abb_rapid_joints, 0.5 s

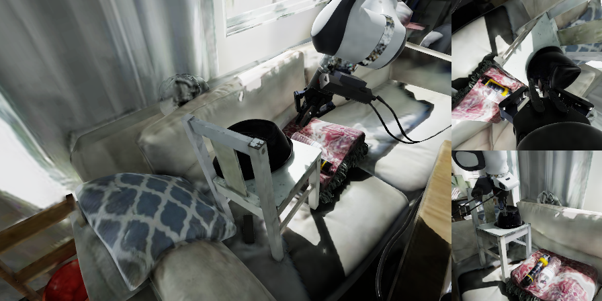R joints -22 19 21 -141 52 168 -5, 512 -5 387, 23 28 -93, 71 61 36, 16. Camera 272 573 842, 51 -51 -69, -75 -66 -6
MoveAbsJ [-21.7,19.1,20.6,-140.5,52.2,168.2,-5.3], vmax, fine, tool0;
g_MoveTo 15.6;

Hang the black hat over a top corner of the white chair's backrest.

MoveAbsJ [-24.5,23.2,23.2,-138.1,56.1,169.6,-9.6], vmax, fine, tool0;
g_MoveTo 16.1;
